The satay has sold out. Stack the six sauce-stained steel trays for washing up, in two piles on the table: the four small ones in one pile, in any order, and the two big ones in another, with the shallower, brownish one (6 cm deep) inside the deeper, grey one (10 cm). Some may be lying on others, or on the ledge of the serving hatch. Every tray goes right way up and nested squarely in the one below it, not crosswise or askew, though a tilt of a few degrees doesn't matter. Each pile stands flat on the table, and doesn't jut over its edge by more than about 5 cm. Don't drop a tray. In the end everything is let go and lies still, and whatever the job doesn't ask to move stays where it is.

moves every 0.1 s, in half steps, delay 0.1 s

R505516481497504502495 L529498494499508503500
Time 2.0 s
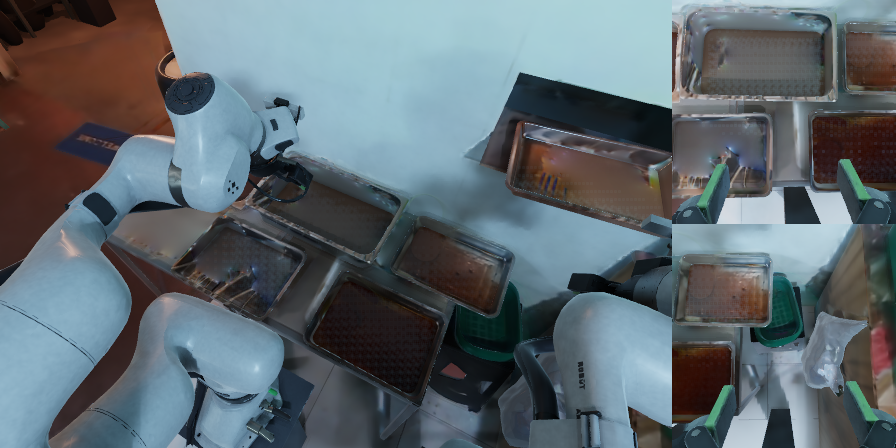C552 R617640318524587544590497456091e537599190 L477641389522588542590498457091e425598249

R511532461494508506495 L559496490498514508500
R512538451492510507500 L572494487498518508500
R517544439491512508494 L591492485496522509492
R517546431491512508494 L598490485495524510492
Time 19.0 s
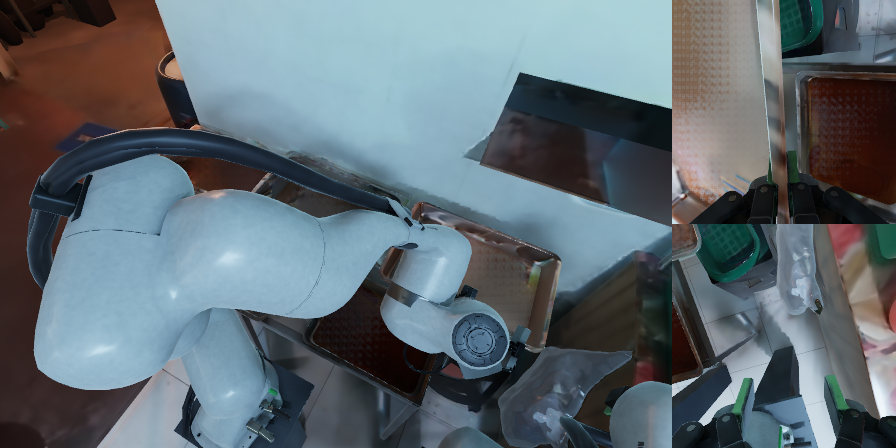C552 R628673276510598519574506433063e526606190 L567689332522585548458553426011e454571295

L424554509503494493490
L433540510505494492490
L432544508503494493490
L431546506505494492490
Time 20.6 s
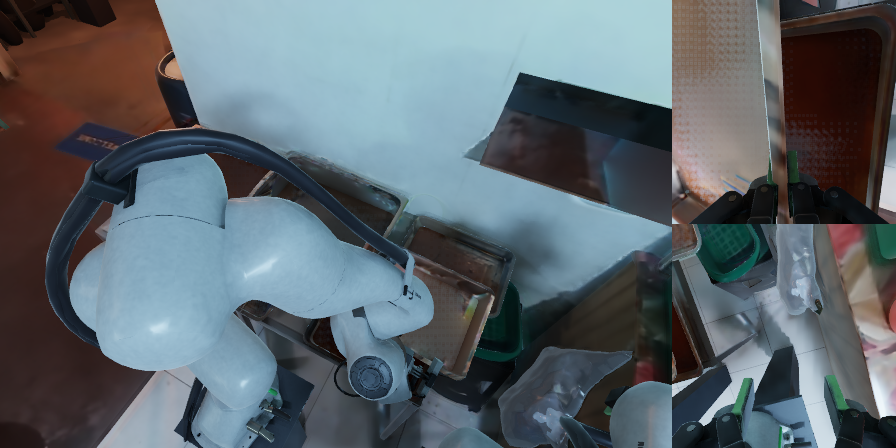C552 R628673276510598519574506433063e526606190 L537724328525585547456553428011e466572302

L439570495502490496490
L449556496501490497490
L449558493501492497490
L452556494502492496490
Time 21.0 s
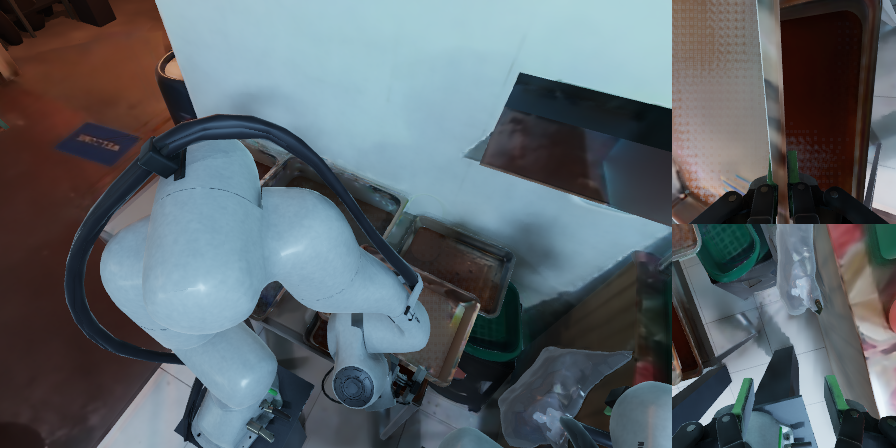C552 R628673276510598519574506433063e526606190 L531733327524585546456552427011e472574310

L452554494502492496490
L453550491502492496490
L460540491502492496490
L465530493502494496490
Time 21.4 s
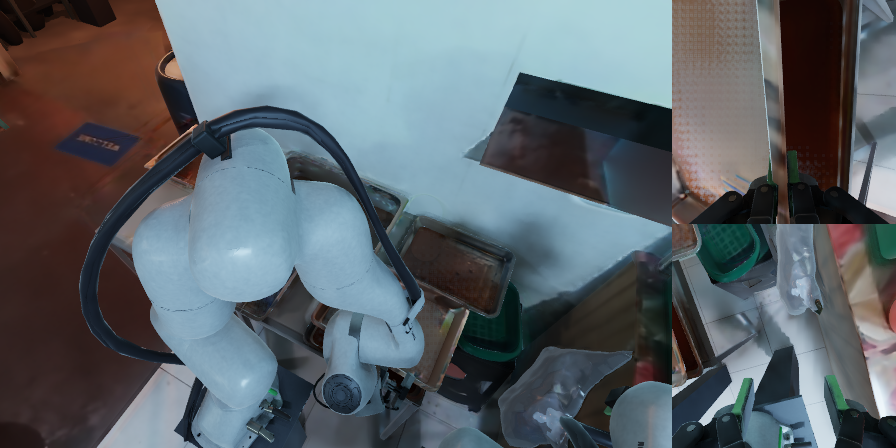C552 R628673276510598519574506433063e526606190 L525741325524585546456552427011e479578318

L469524495502494496490
L473518498504494495490
L475514501504494495490
L475512501504494495490
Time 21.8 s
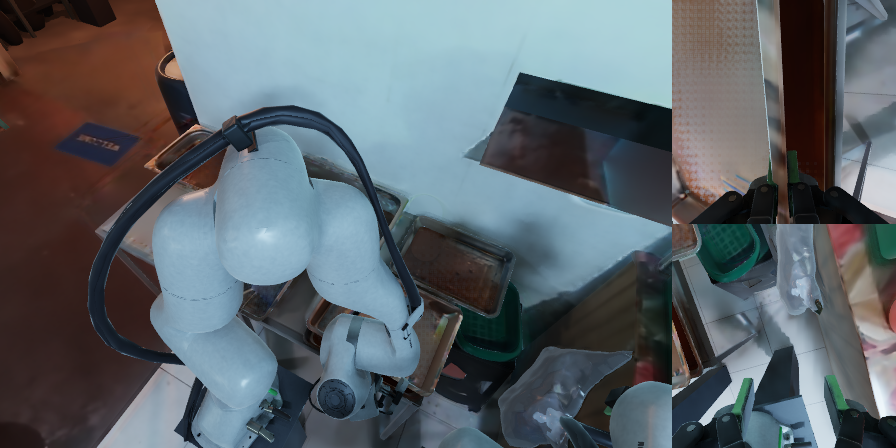C552 R628673276510598519574506433063e526606190 L523744324523586546456551426011e483580323

L475512501504494495490
L475512501504494495490
L478508502506494494490e514504492
L480504502506494494490e510500485
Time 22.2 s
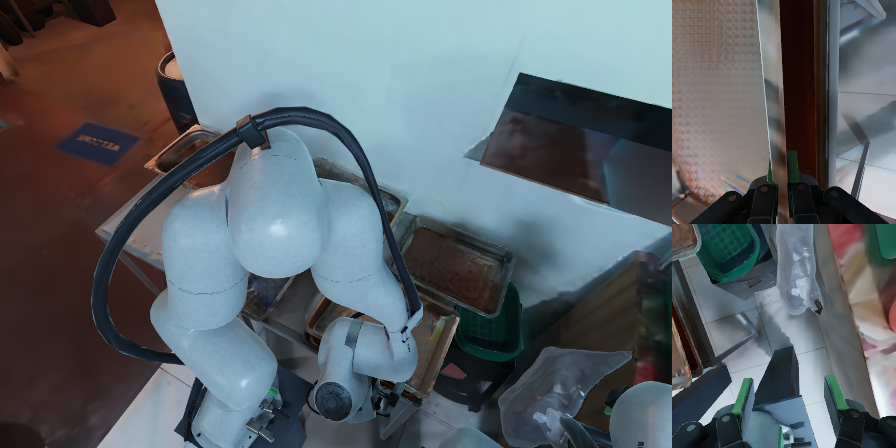C552 R628673276510598519574506433063e526606190 L522747323523586546456551426011e485582325

L484498505506496494490
L490494506506496494490
L491492508506496494490
L490492511506494494490
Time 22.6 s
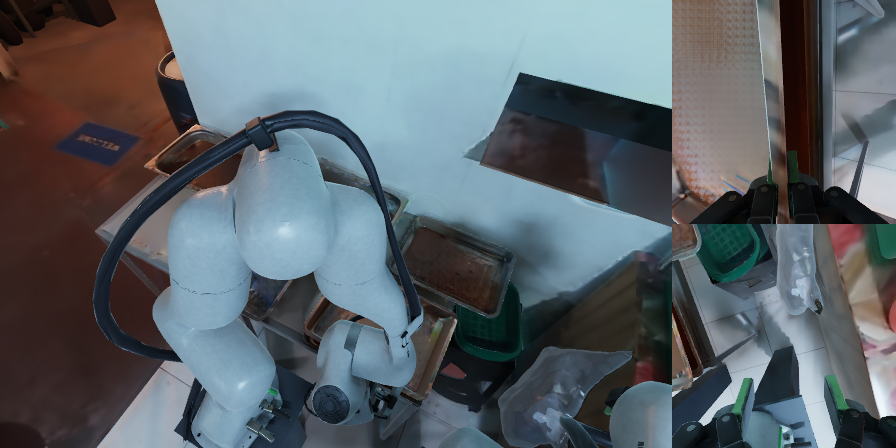C552 R628673276510598519574506433063e526606190 L521747323523585546457552426011e486582325

L489492509504496495490
L487494505
L489494504
L493492504
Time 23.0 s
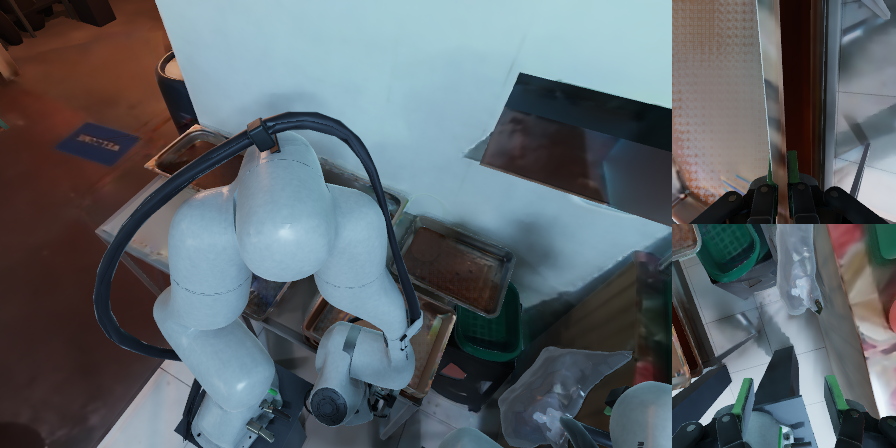C552 R628673276510598519574506433063e526606190 L520747323524585548459553426011e486582324

L498492504
L500492504
L501494502
hold
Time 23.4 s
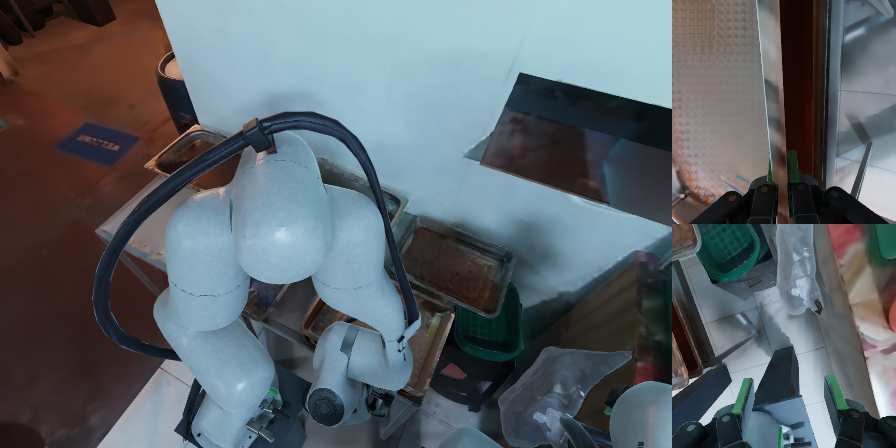C552 R628673276510598519574506433063e526606190 L520746324524584549459554427011e486582323

hold
L501502495
L500504493
L501504495
L500504496
L500504496
L500502496
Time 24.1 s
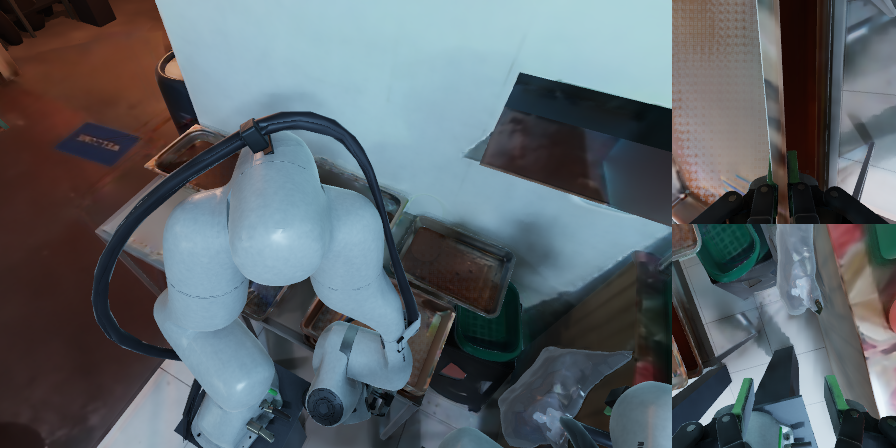C552 R628673276510598519574506433063e526606190 L520746324524584549459554427011e485581322

L501502497
hold
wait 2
L508504498494498501490
L512504497487494505490
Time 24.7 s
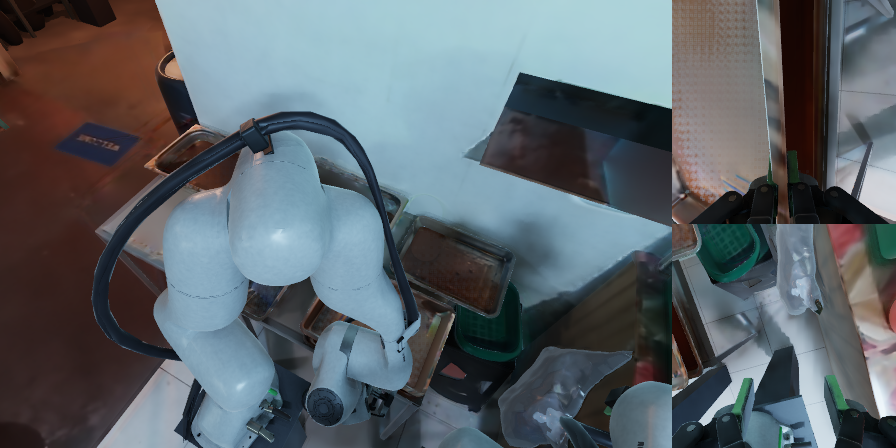C552 R628673276510598519574506433063e526606190 L520746324524584548459554426011e485581323

L512514497489494504490
L509524504493496504490
L502532508
L499542505
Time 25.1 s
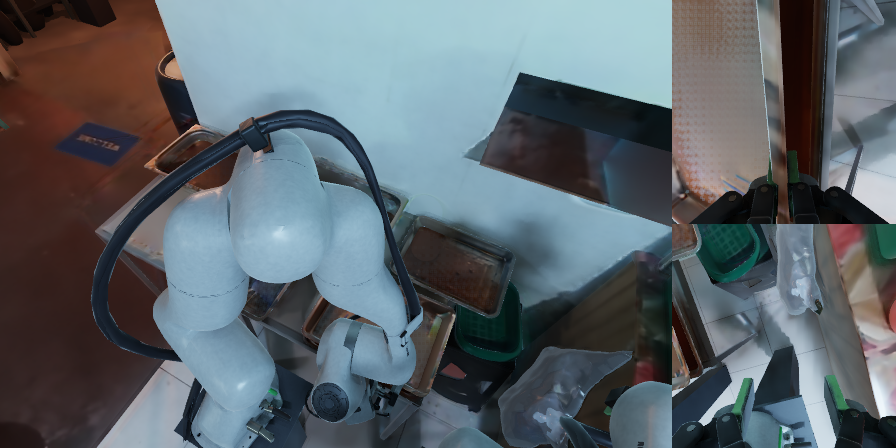C552 R628673276510598519574506433063e526606190 L521748322523587544460550423011e486582325

R475498517498498501500 L499536505
R451498534498498504495e512520477 L500528507
R449496535498498504495e514522473 L502520508
R434496542497498507495 L503514510503500501519
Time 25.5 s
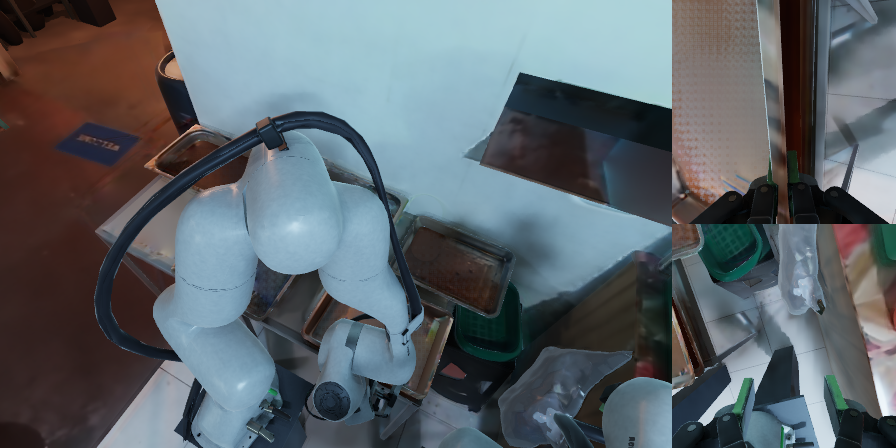C552 R624673280510598518575505434058e527607188 L521751322522588543459548422011e489584328

R423494546498498508500 L504510511503500501519
R411492554496498509500 L503508512503500501519
R425494543495498508500 L500510507501500502510
R425494543495498508500 L498496492
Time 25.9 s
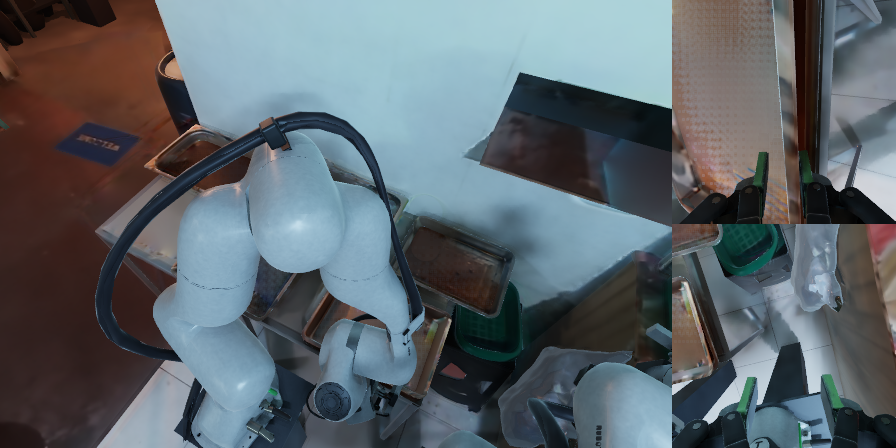C552 R615673286507598518577506436058e529609186 L521751323522587544459550423030e489585328

R421496543495500508500 L498478480
R412498551495500510500 L500462472e465464437
R426498540493500509500 L499458471
R424500541493498509500 L496438470501500502500
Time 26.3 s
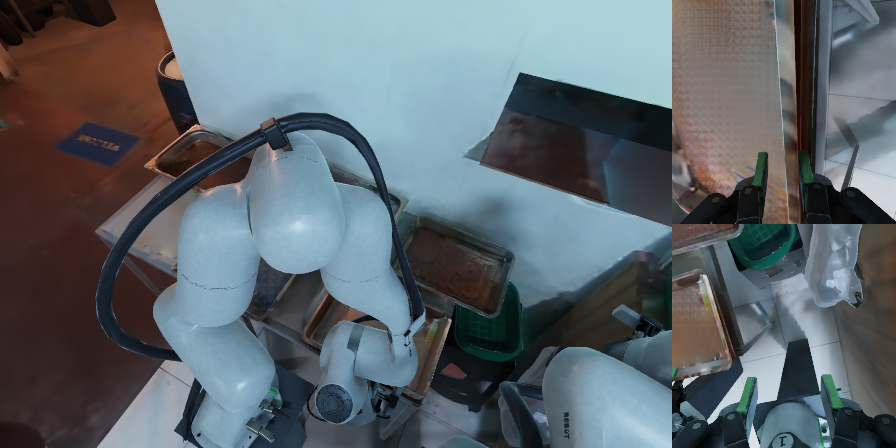C552 R604673294505598517578507437058e534609183 L522749320521587544460548422030e487583324

R421502543493498509500 L492420467
R412504548492498510500 L487408466501498502500
R426504540492498510500 L485418474
R425506543492498510495 L468436510500496500500
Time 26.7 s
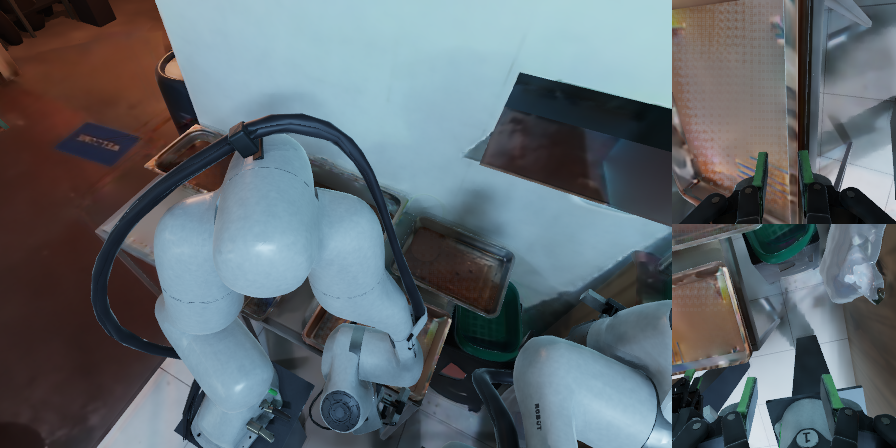C552 R594674300502599516579508439057e539607182 L523740316520588543461548421030e479577314

R425506550492500510495 L449454540499492503500
R418506558492500510500 L434470561497486507500
R432502550491500508500 L439480553495486508500
R429504552491498508500 L441486557491486508500
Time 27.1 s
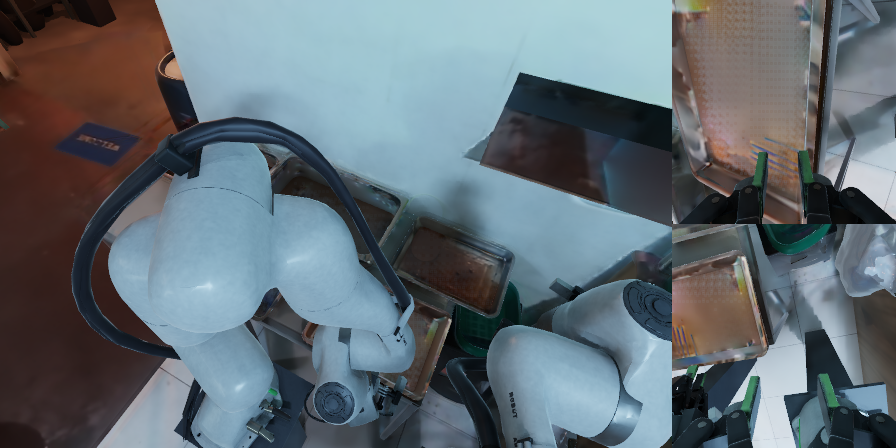C552 R585675305499599514579509440053e544603183 L518736323518587545465549420030e471574308

R425504557491498508500 L442490558490486506500
R416506562491498508500 L439492565488486507500
R429504552491498508500 L445494549490488506500
R424508553491498508500 L445496549490488506500
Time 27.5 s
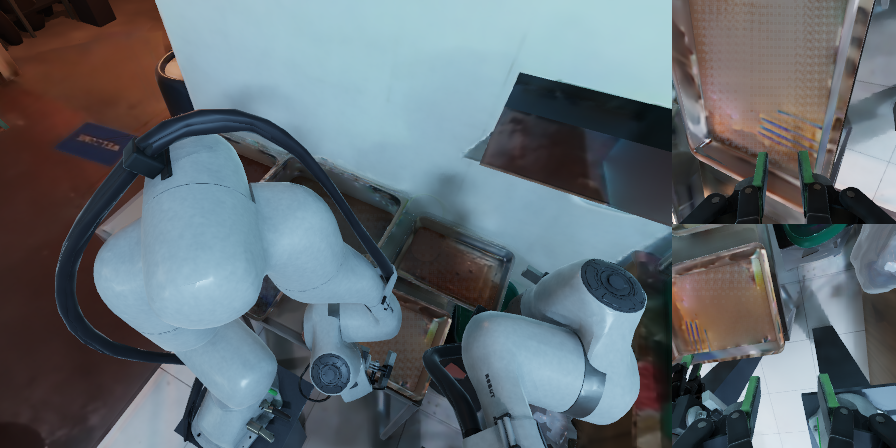C552 R576677312497599513580510441053e550596188 L511736334512589545470546416030e467573309

R420510557489498509500 L447496551490488506500
R412514562489498509500 L442494558489488504500
R424510553490498506500 L450494544489490504500
R423514554490498506500 L451494546489490504500
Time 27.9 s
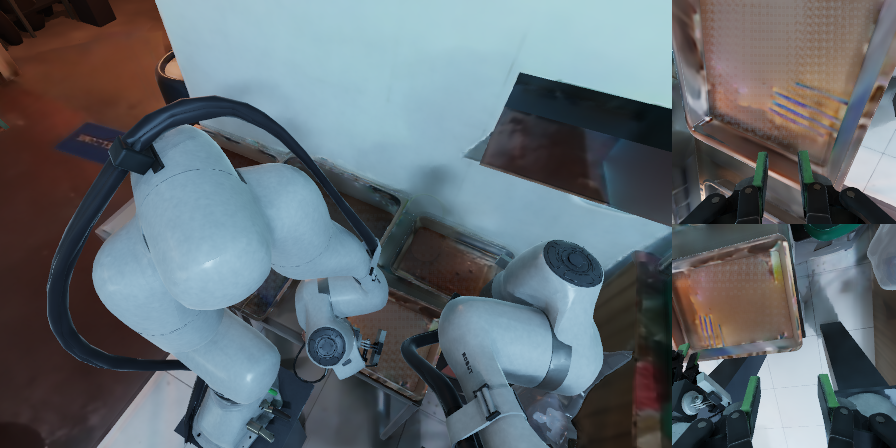C552 R566679319494599510581511443053e554588196 L503736345506590543476543413030e465573313

R417516557491498508500 L453494549489488504500
R409520562489498509500 L452494557488488503500
R421516552491498508500 L462494546488490503500
R418520554489498509495 L463494548487490501500
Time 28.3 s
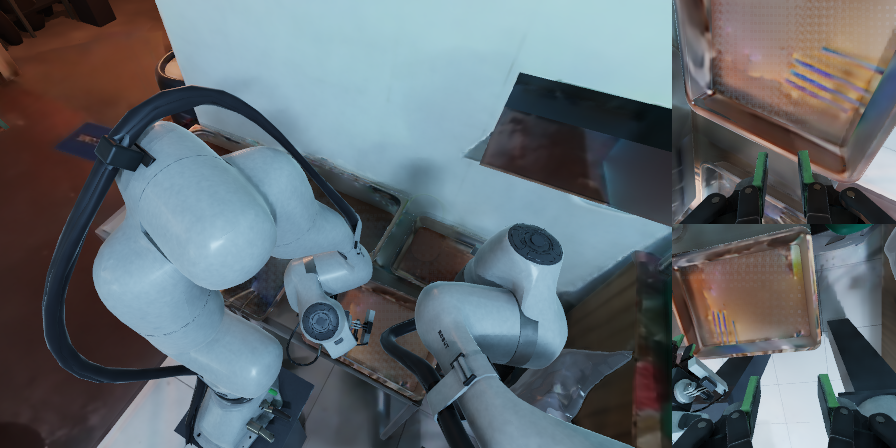C552 R556682326492599508582511444052e557581206 L496735355501591542482541411030e462573316

R415522556491498508495 L463496550485490502500
R406526561489498509500 L460498557485488502500
R417522552490500506500 L466502544487490501500
R415526553490500506500 L466504544484488500500
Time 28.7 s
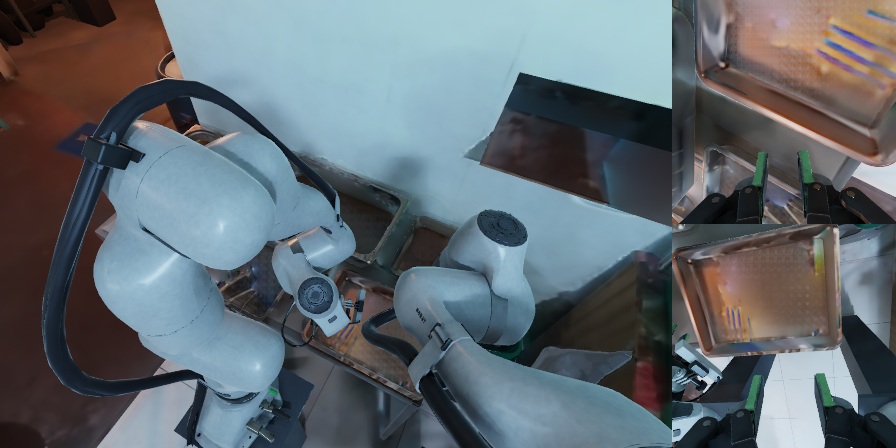C552 R547685333490599506583512445047e558576218 L489734365496592540487539409030e460573320

R412530555491498508500 L464506545484488500500
R405532559491498508500 L460506554484486500500
R418528549491498508500 L469506542484488500500
R414530552489500509500 L470508544483486499500
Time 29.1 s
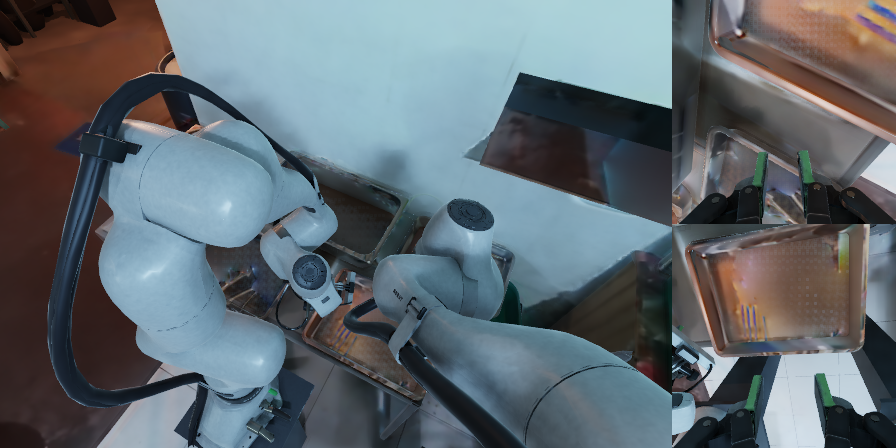C552 R538689339488599504584513447047e559572230 L482734375492593537493536407030e457574324

R411534554489500509500 L467508546483484499500
R404538558491498508500 L462506553482484497500
R415532549491498508500 L469506542484486496500
R412536548491498508500 L466506544484486496500
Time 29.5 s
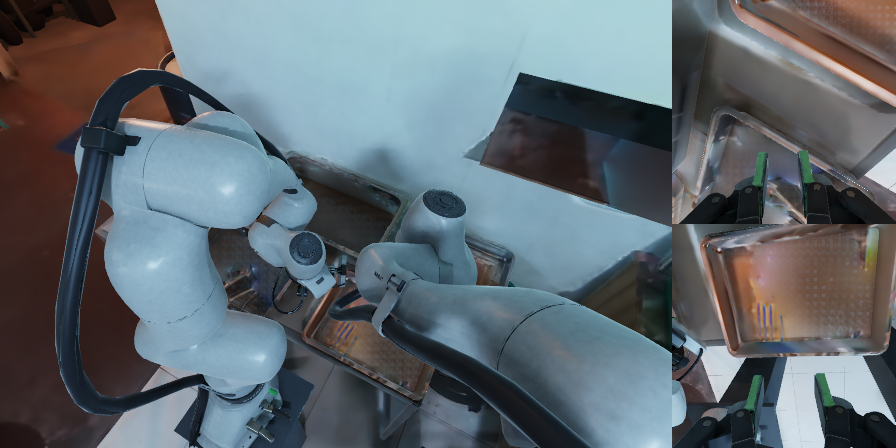C552 R530693345486599502584513448047e559571241 L476734382488594532499532405030e455574328

R412538551491500508500 L463506548485484495500
R405542555491500508500 L459506555485482495500
R416536546490500506500 L467506543487486494500
R416542546490500506496 L464506545485486495500
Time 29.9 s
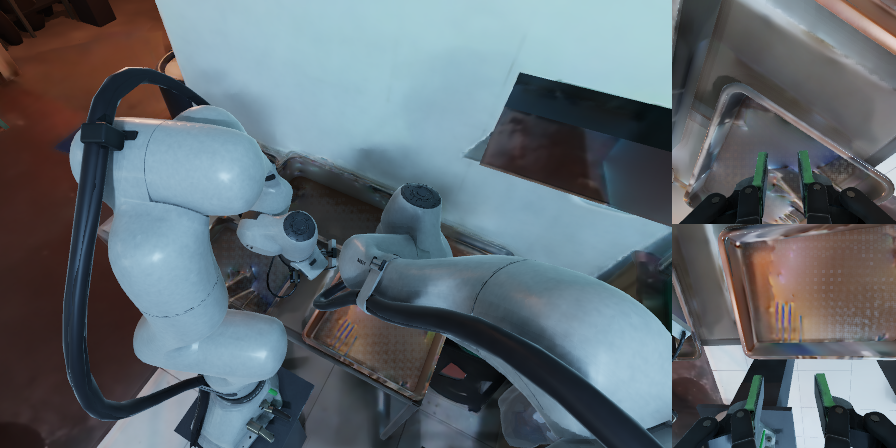C552 R520698352482598499585515449047e558572255 L468734391484595526509528404030e453576332

R415544549491498505500 L460506545485484495500
R409548555491498505500 L451506555485480495500
R422542545492498502500 L459506544490484495500
R423546546492498502500 L451506543489484497500
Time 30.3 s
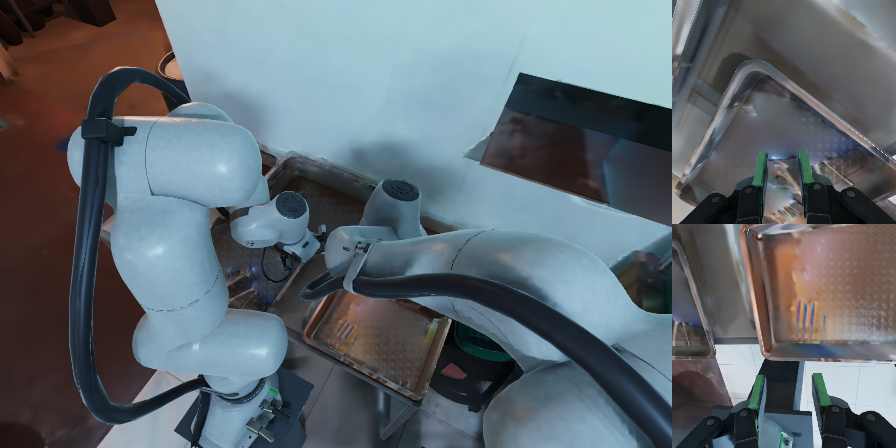C552 R511703357479598497585516449043e557574266 L461734398483596520517523404030e451576334

R422550549492498502500 L445508545489482497500
R415554553492498502500 L438506551487480498500
R426548544493498500500 L450506544489484497500
R422552545491498501500 L449508543487482498505
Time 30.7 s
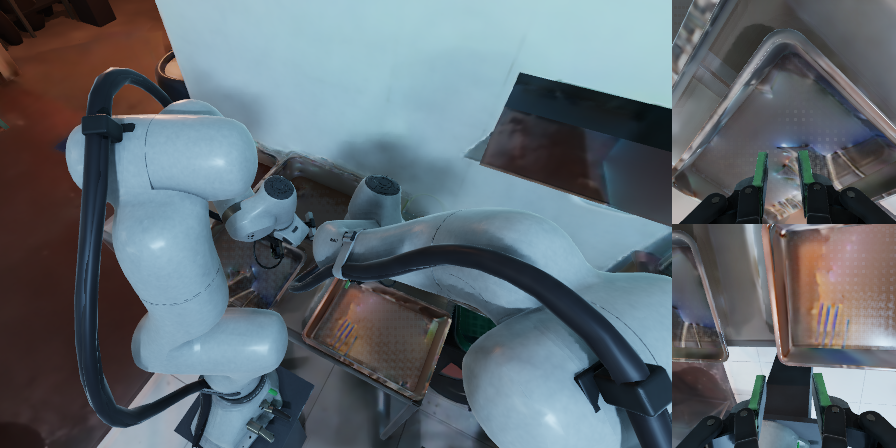C552 R502709364477597494585517451043e556579279 L451734406481597513528518406030e449578337

R420554546491498501500 L444508543487480498505
R416558550492496502500 L437508547485478498500
R430550542493498500500 L449506540489482497500
R428556543493498500500 L445508537488482496500
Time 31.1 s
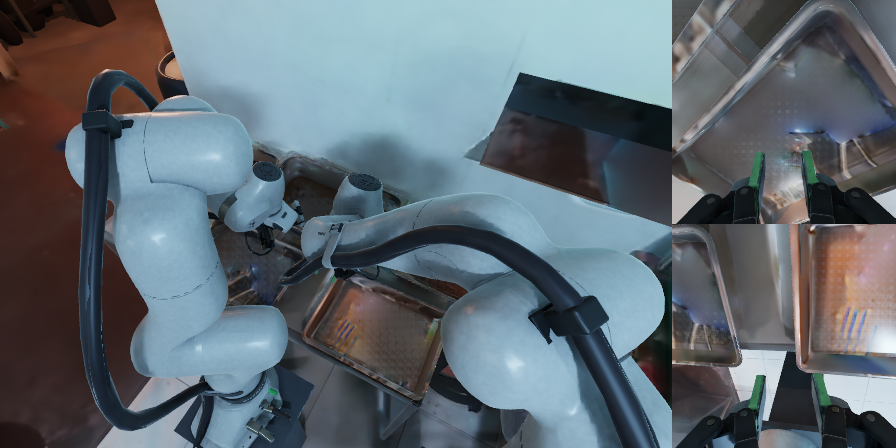C552 R494714370475597492586518452043e554584288 L443733412480598507537514408035e446579340

R426560544493498500500 L441508538486480497500
R420564550493498500500 L433508540485476495500
R433556540495498499500 L447508536488480496500
R432560543492498498495 L444510536487480494500
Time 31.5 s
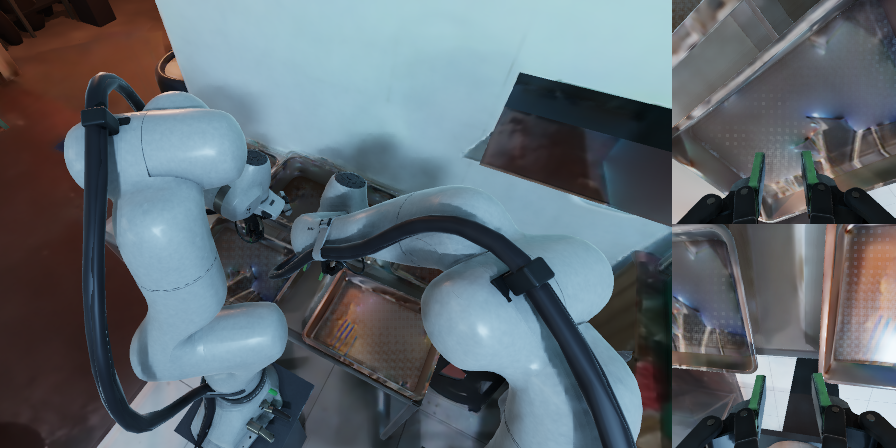C552 R484722376473596490586520453043e551593298 L431733418479598499549510413035e443582344

R432562543492498498495 L441510533486476492500
R426566547492498498495 L431508537485474490500
R439558534491498496500 L447508532488480491500
R447554527491498496500 L444510531488478491500
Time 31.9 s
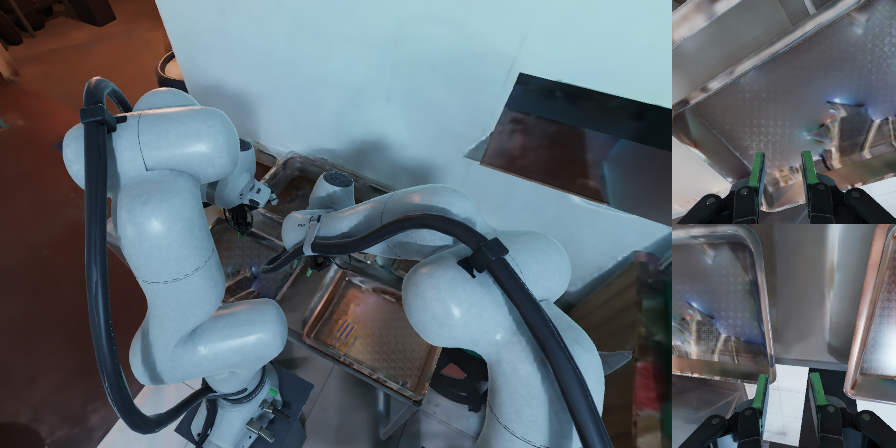C552 R476728383470595489586521453038e548601306 L420733422480598491559505419035e439584348

R453548523491498493500 L441512531487476489500
R455546522491496493500 L433510533486472488500
R463536515493498492500 L449510528488480488500e479530536
R474530507493498492500 L445512526490478487500e476534538
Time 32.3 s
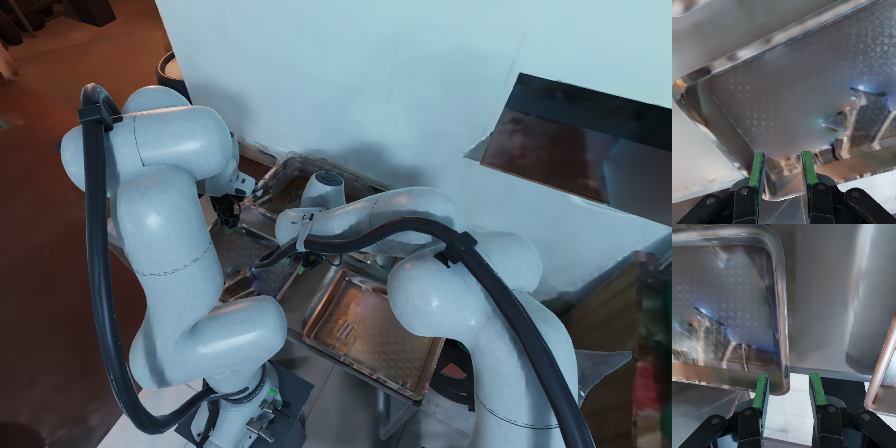C552 R471733386469594487586522454038e546607310 L409733425484597484569499428035e435588352

R483522499495500491500 L440512524488476488500
R491516493495500491500 L429510526487472487500
R495514491495500491500 L449510524490480487500
R496512489495500491500 L446512523490480487500
